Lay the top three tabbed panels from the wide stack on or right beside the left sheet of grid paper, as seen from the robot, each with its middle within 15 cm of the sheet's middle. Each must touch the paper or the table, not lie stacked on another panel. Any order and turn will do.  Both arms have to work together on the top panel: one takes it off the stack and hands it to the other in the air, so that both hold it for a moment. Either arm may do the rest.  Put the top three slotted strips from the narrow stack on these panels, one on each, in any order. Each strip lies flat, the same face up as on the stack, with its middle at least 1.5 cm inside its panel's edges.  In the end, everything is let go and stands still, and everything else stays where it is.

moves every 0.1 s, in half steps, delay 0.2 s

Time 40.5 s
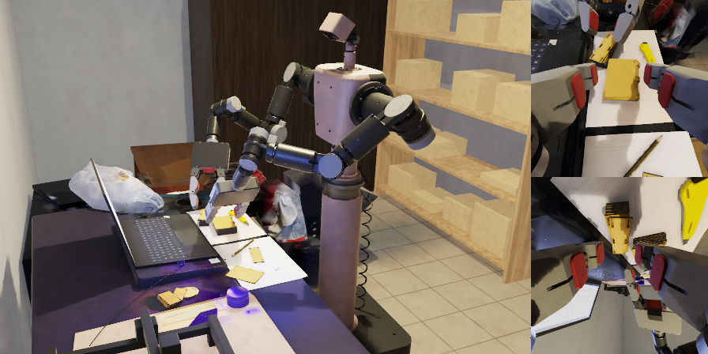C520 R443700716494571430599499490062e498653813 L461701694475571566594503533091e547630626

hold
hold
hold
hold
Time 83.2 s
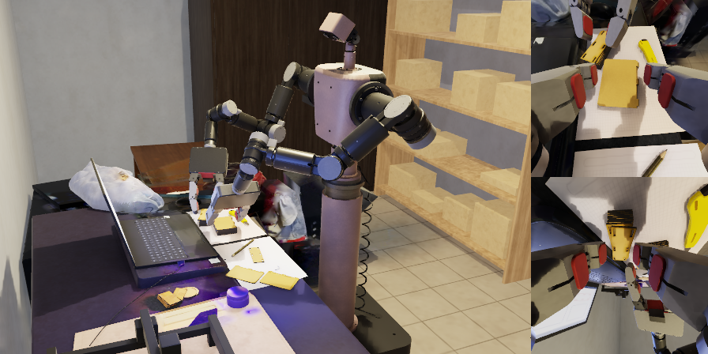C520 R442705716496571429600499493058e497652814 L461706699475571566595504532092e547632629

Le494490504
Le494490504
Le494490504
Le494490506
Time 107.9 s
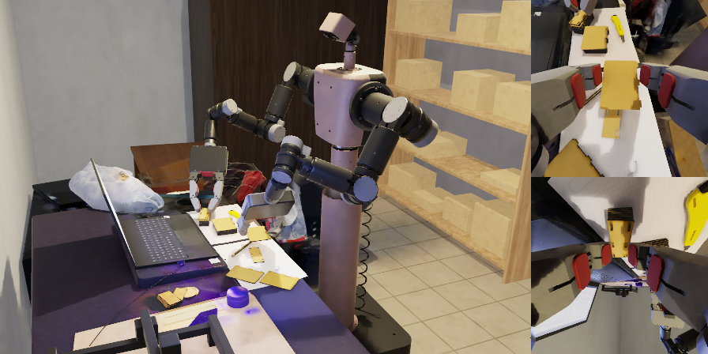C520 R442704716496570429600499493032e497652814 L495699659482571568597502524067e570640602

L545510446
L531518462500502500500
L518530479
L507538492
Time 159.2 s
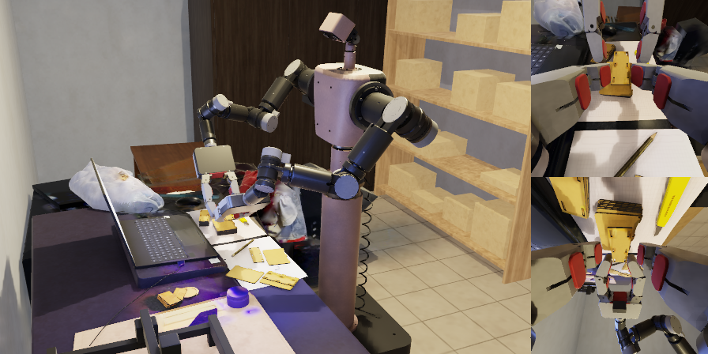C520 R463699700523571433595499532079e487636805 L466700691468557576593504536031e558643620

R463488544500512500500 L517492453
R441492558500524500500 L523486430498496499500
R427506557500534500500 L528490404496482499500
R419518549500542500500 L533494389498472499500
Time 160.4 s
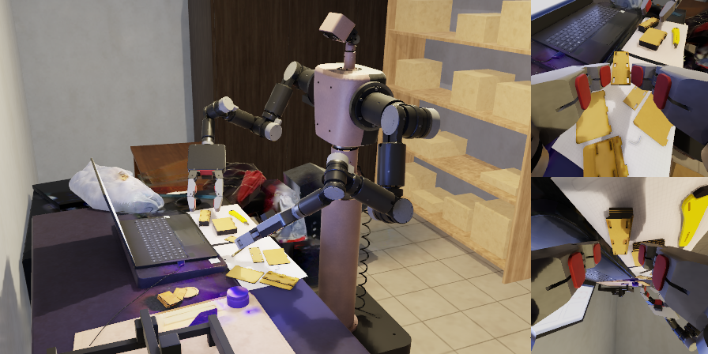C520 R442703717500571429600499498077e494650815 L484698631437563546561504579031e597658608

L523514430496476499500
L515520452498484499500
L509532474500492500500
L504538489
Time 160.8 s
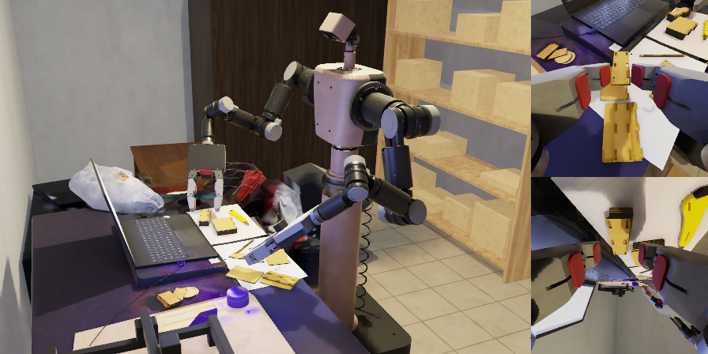C520 R442703717500571429600499498077e494650815 L489700615431565532546505589031e606660610

L503536497
L503528499
L500514500
Le495504509
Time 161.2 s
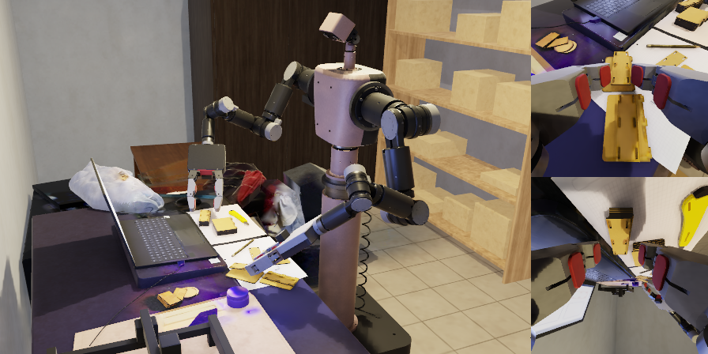C520 R442703717500571429600499498077e494650815 L490708613430564532545505589031e608661613

Le495504509
hold
hold
hold
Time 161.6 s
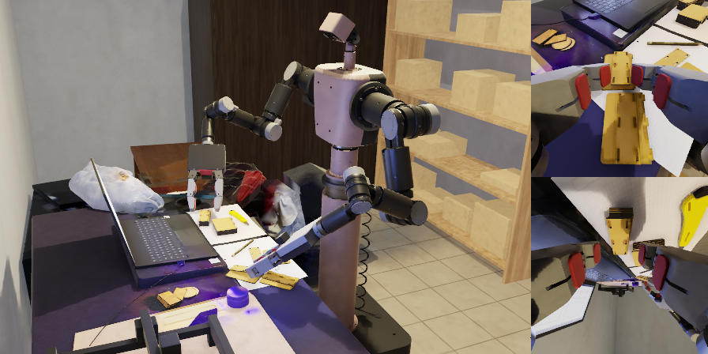C520 R442703717500571429600499498077e494650815 L490708613430564532545505589031e607662614

L499502496
L499504491
L499502496500498500512
L501500498500498500512
L500498500500500500514
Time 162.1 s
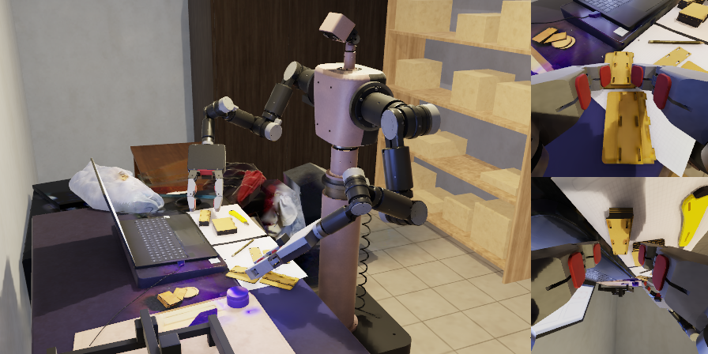C520 R442703717500571429600499498077e494650815 L490709612430564531545505589039e607662614

L500498500501500498515
hold
hold
hold
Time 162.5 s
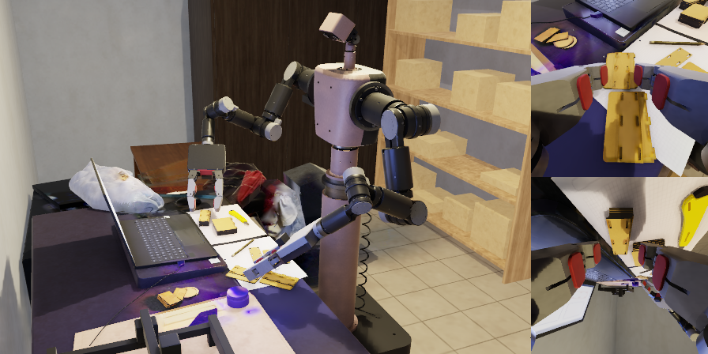C520 R442703717500571429600499498077e494650815 L490708612430565531544505590053e607662614

hold
hold
hold
hold
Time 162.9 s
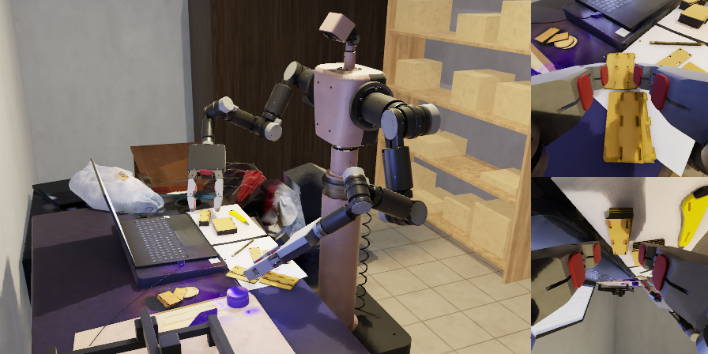C520 R442703717500571429600499498077e493649815 L490708612430565531544505590052e607661613

hold
R498504499500498500480 L500486500
R500506500500496500480 L500472500
R499506502501496498500 L497456509499502502513
R497508501 L494444517499506502513
R497508501500498500500 L482462551501516503500
R500510500 L473482582501524503500
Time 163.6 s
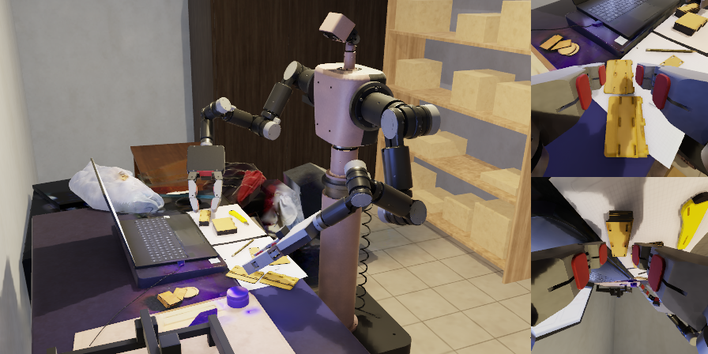C520 R442704717502571429600498501056e492648815 L489700614431564532546505589065e604660611

R500510500 L469492606504532501500
R500510500 L466496619503536503500
R500510500 L463494623503536503500
R500508500 L462494624504538501500
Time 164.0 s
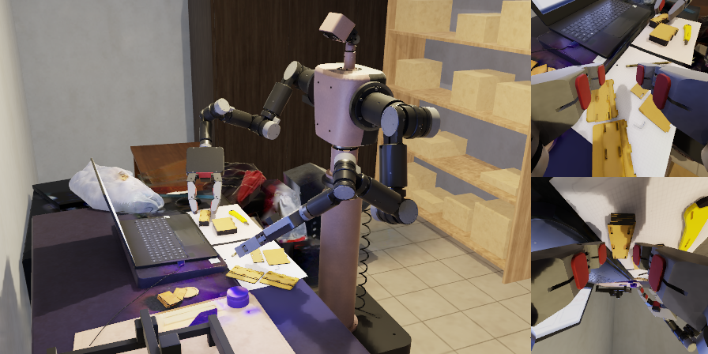C520 R442706717502571429600498501055e492648816 L483698636439563548565504576064e594657609

R500504500 L462494624503538503500
L462494624505536504500e411472523
R500500500500500500488 L465496617506534502500
R500500500500500500489 L467496611503532503500
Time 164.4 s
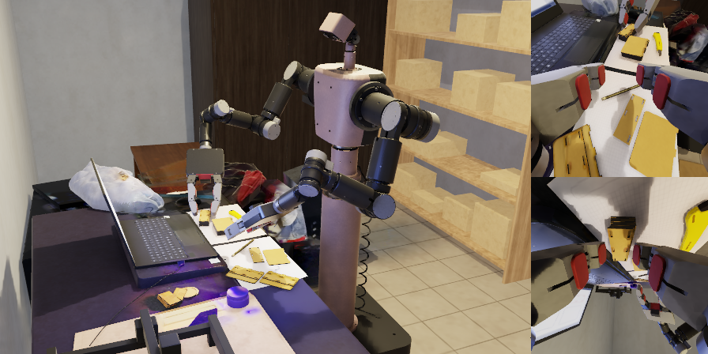C520 R442707717502571429600498501053e492648816 L475697663454560566583504555064e577652611

R500500500500500500494 L474498584501526503500
L482502562502518501500
R500502500500500500507 L489508532502508501500
L497516509
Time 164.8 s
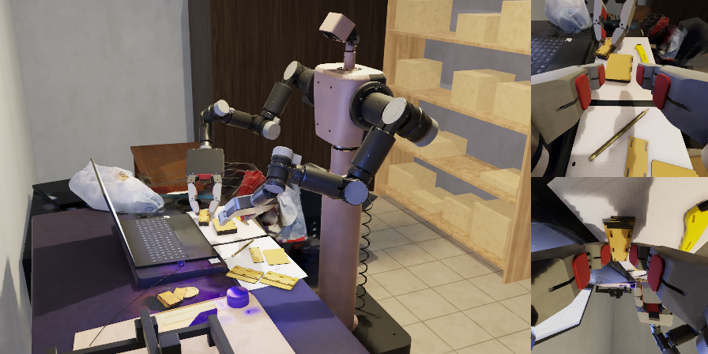C520 R442707717502571429600498501037e492648816 L469698682467558575593504538064e562645616

L499510502
R500500500500500500507
hold
hold
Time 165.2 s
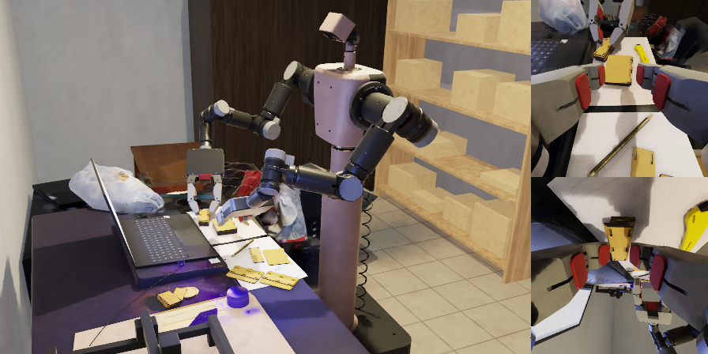C520 R442707717502571429600498501033e492648816 L469699683468557575593504537064e560643617

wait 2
R500496500
R500492500
R500492500
R500494500
R500496500
hold
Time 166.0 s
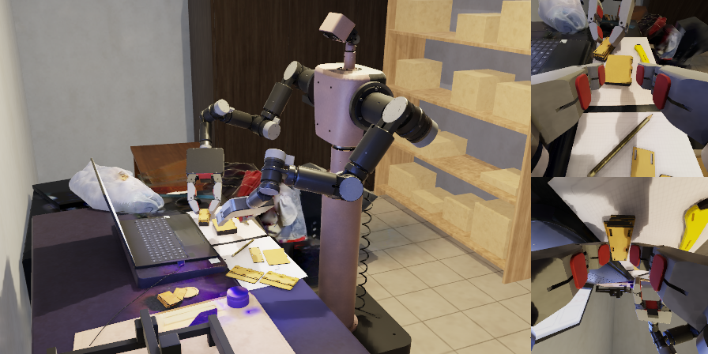C520 R442706717502571429600498501033e492648816 L469699683468557575593504537064e560643617

hold
hold
R501488498
R501476498
R518476485500492500500
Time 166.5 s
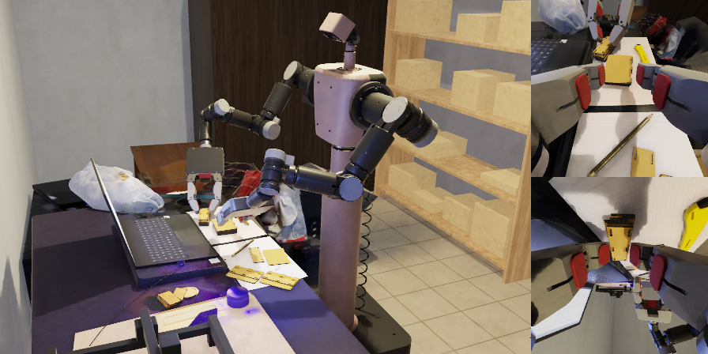C520 R442705717502571429600498501033e491647815 L469699683468557575593504537064e560643617

R535482472500484500500
R552486455499478502500
R564492444499474502500
R565494443500474500500
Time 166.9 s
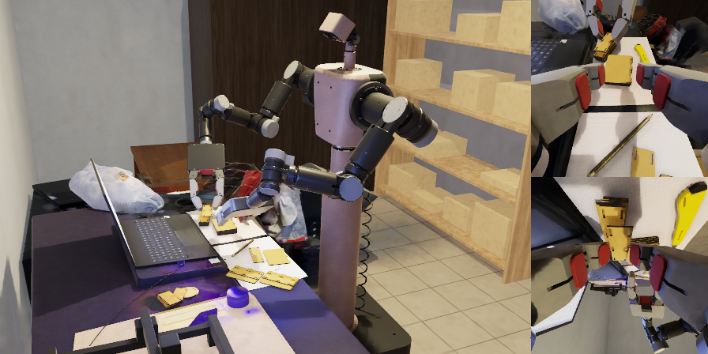C520 R449701712509571430599499511033e489644812 L469699683468557575593504537064e560643617

R564492446500474500500
R545494463500480500500 L497500508500500500493
R526496475500488500500 L494502517500500500493
R512498490 L492502523
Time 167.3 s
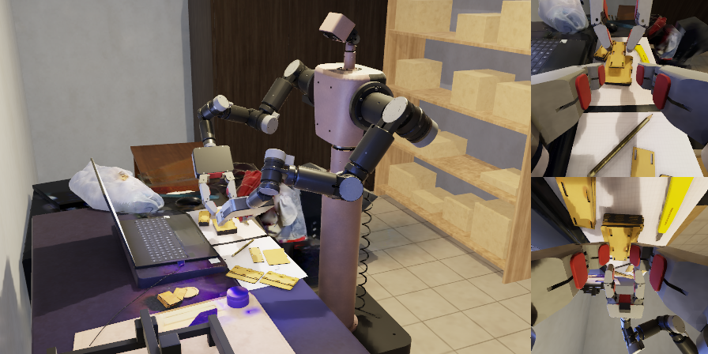C520 R462700701522571433595499530033e488638805 L468699684468557575593504537057e560643618

R503498497 L491502526
L491502524
L493502521
L496500511
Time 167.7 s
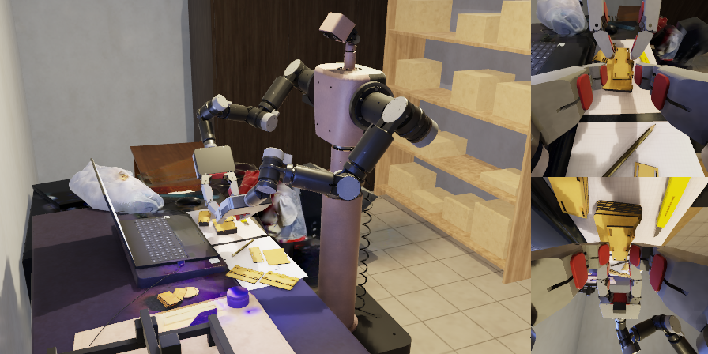C520 R463700700523571433595499532033e487635803 L466700689468557575593504537056e558644620

hold
hold
hold
L501502498500500500495
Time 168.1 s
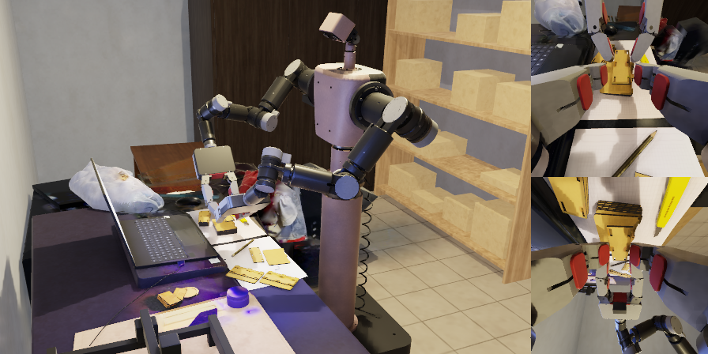C520 R463700700523571433595499532033e487635803 L466700691468557575593504537056e558644621

L500502500500500500495
L500502500500500500493
L500500500500500500495
L499500502500500500495
L499502502500500500494
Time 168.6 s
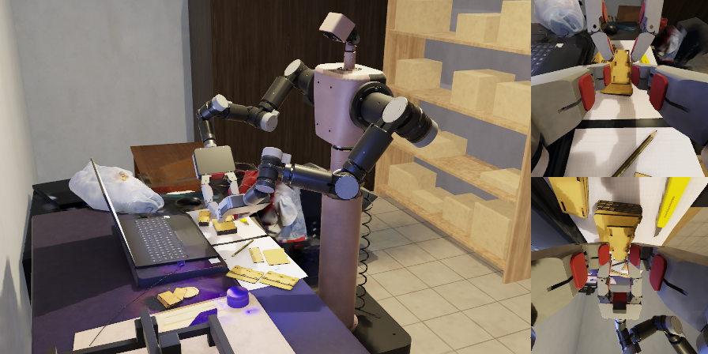C520 R463700700523571433595499532033e487635803 L466700690468557575593504537043e558644621

hold
L500500500500500500493
L500500500500500500495
L499500502500500500507
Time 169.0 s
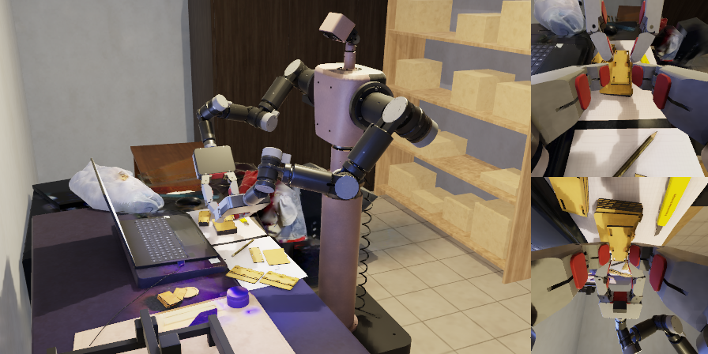C520 R463699699523570433595499532033e487635803 L466700691468557575593504537031e558644621

hold
hold
L500500500500500500505
hold
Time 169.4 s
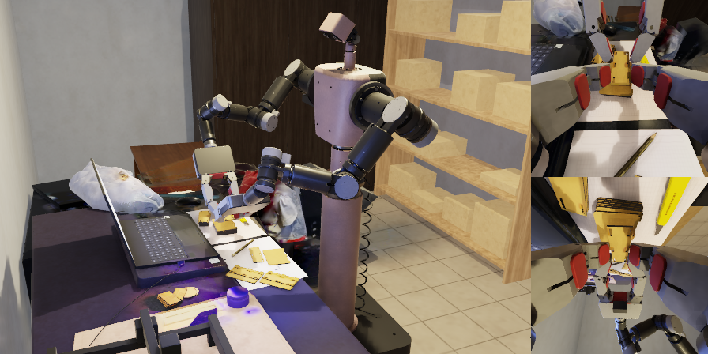C520 R463699699523571433595499532033e487635803 L466700691468557575593504536031e558644621

L500500500500500500505
hold
hold
hold
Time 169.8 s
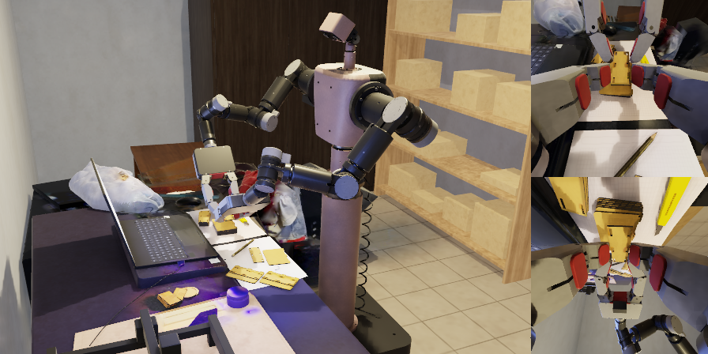C520 R463699699523571433595499532033e487635803 L466700691468557576593504536031e558644621

hold
R500500500500500500518
R499500502500500500518
R499500502500500500519
R499498502500500500519
R499496504500500500519
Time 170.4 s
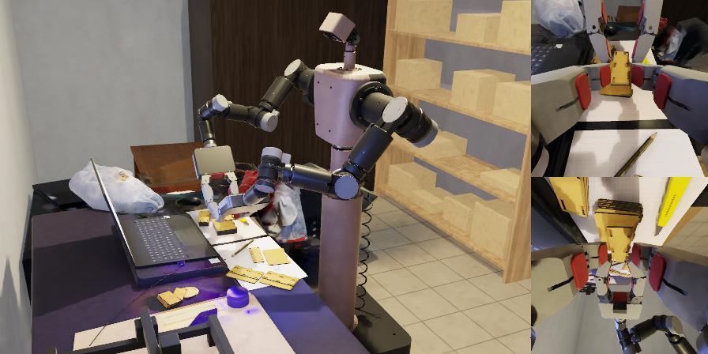C520 R463700699523571433595499532057e487635803 L466700691468557575593504536031e558644621

R498494506500500500514
R494490517 L504498489
R489488524 L508494477
R480472544 L519490452
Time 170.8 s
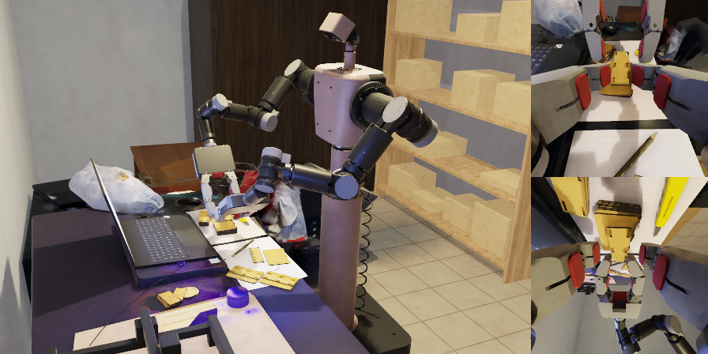C520 R463698701524571433595499532074e486635805 L466700690468558575593504536031e558643620

R476458561 L529486430498502499500
R473448563 L552492414496504499500
R476442561 L568494405496506501500
R483458543 L577500404496508501500
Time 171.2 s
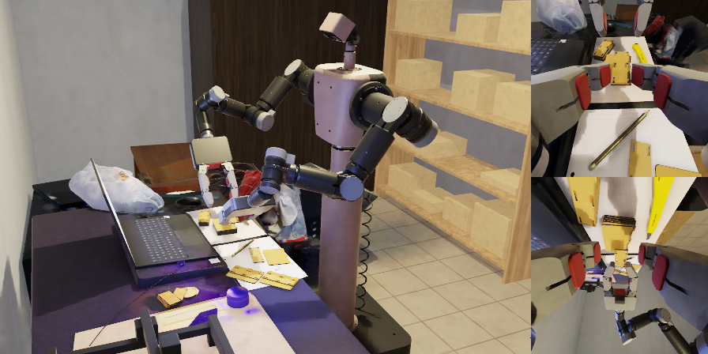C520 R459690713524571434595499532076e484634810 L473697677470559575594504534031e562642613

R489474526 L581504404494508498500
R495488513 L581504406494508498500
R497498503 L581502404494508500500
L573504414494508500500
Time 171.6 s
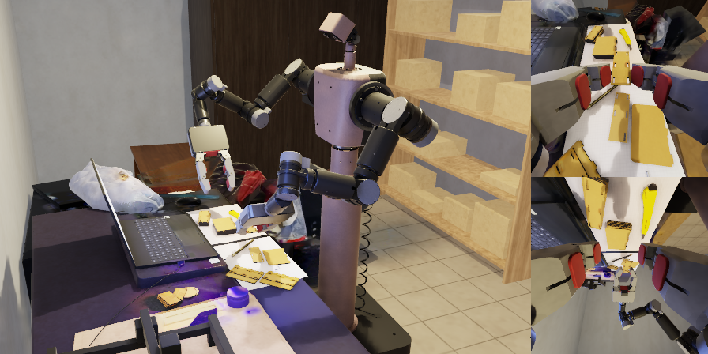C520 R456684719523571433595499532076e481632814 L491698656476562575596505527031e571641602

L566506422494506498500
L550512444496504499500
L534518459
L521530478
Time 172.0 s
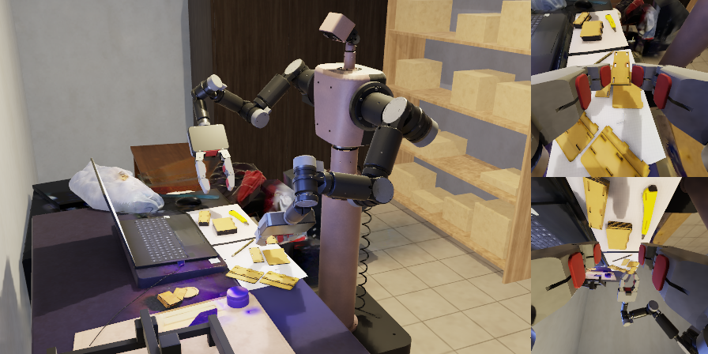C520 R456684719523571433595499532076e481632814 L506700640480565573597506522031e576637595

L508538488500502500500
L504534495
L500528500
L499516502
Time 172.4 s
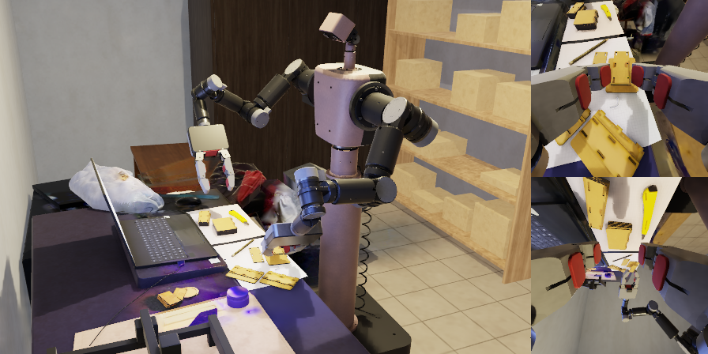C520 R456684719523571433595499532076e481632814 L509706637480565574598506521031e577637594

L502502501
hold
hold
hold
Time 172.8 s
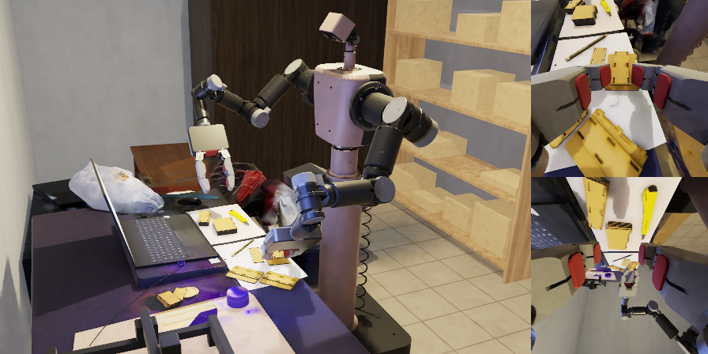C520 R456684719523571433595499532076e481632814 L509708637480565574598506521031e577637595

hold
L500502500
L500504500
L499502502500500500512
L500500500500500500512
L500498500500500500514
L500498500500500500515
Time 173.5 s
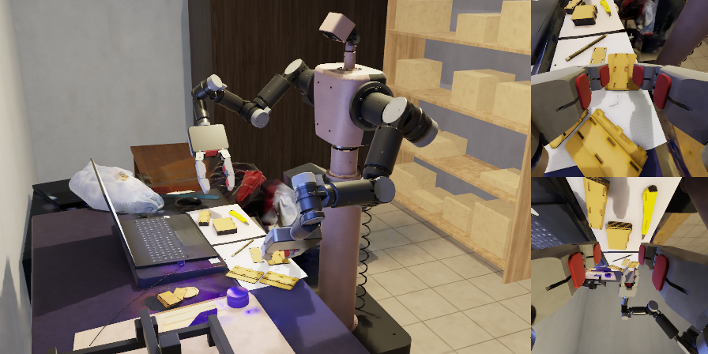C520 R456684719523571433595499532076e481632814 L509708637480565574598506521037e577637595

hold
hold
hold
hold
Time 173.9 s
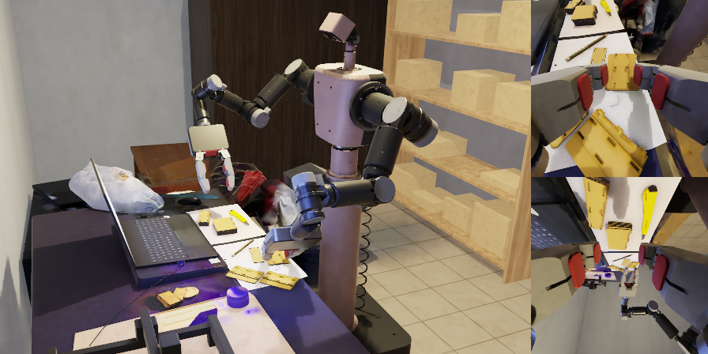C520 R456684719523571433595499532076e481632814 L509708637480565574598506521051e577637595

hold
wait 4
L500490500
L500480500
L502456494500500500540
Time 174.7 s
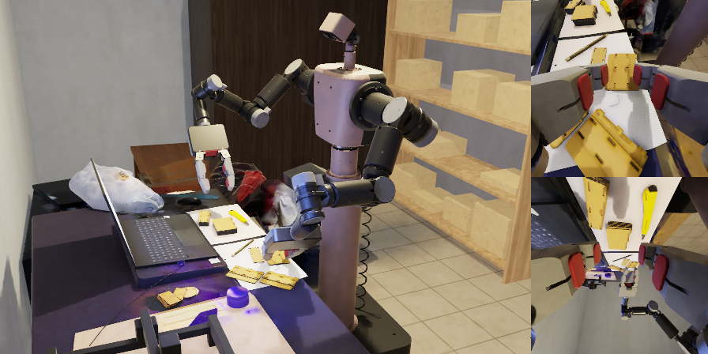C520 R456684719523571433595499532076e481632814 L509708637481565574598506521052e577636594

L505438487500500500540
L508434465500500500513
L516434444
L518434437
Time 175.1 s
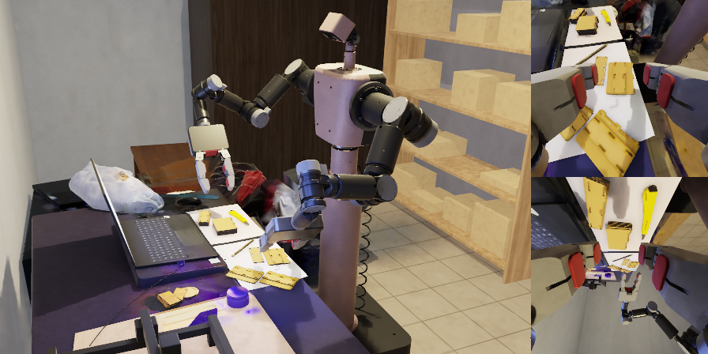C520 R456684719523571433595499532076e481632814 L510696634481564574598505520092e577632592

L519436435
L519444441
L514448448e485422488
L508464465
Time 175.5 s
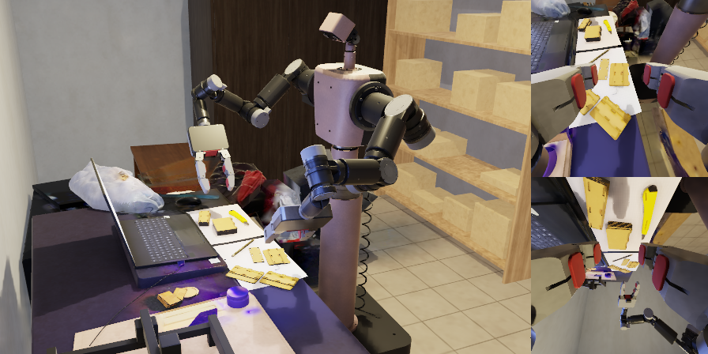C520 R456684719523571433595499532076e481632814 L515683620481564574598505520092e575617587

L504476478e494458498
L501488492e501486498
L499496497
Le508512496
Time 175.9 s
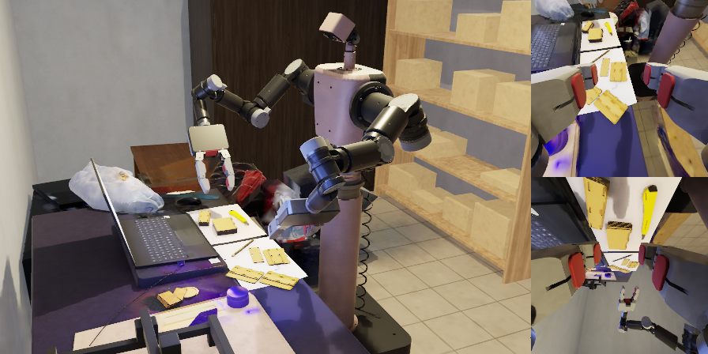C520 R456684719523571433595499532076e481632814 L517677615480565574598505521092e572606586

Le508516496
Le510516497
Le510516497
Le510516497
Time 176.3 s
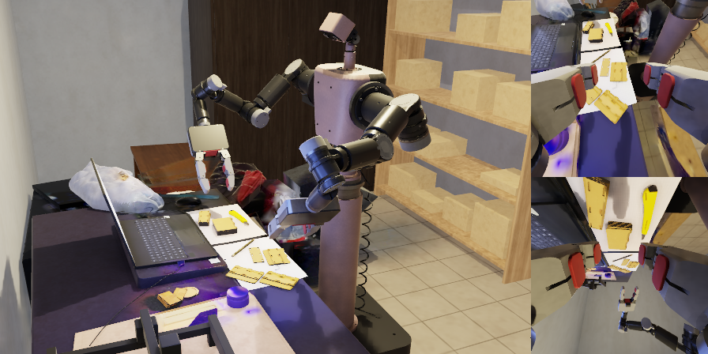C520 R456684719523571433595499532076e481632814 L517677615480565574598505521092e571604586

Le510516497
Le510516497
Le510516497
Le510516497
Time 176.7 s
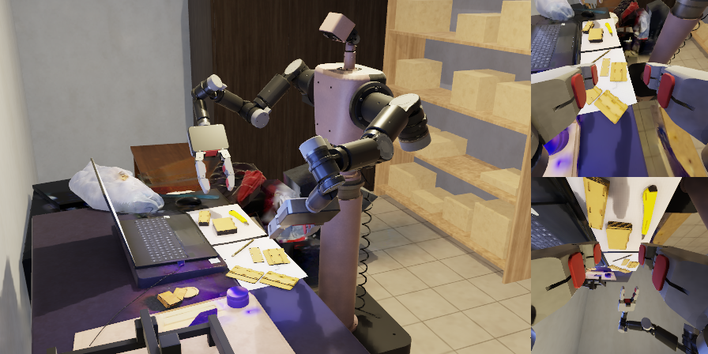C520 R456684719523571433595499532076e481632814 L517677615480565574598505521092e571604586

Le510516497
Le510516497
Le510516497
Le510516497
